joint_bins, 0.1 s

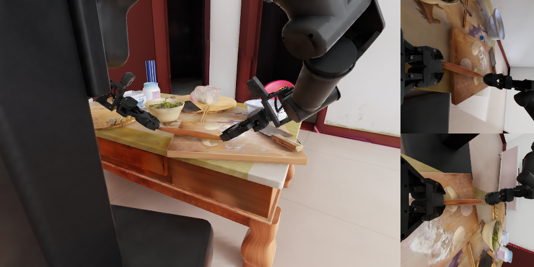R joints 27 -52 2 -83 -16 -28 63, 238 -301 59, 15 81 -57, 98 -17 1, 0. L joints 4 31 -31 -107 -6 15 -52, 291 -13 58, 8 -82 -56, -100 -9 -1, 0. Camera -467 -354 363, 90 18 -39, 20 -98 0

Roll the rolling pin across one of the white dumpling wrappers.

131 128 127 126 128 128 127 0 130 129 129 126 128 128 128 0
